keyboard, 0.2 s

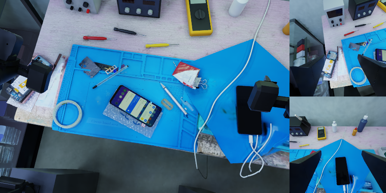R 315 558 187, 10 63 77, 99 1 -14, 86. L -293 601 265, 11 79 61, 93 14 -35, 69. Camera 848, 0 96 27, 100 0 0

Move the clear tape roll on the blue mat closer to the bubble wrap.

L> d10 f39 s15 k9 e12 j8 x15
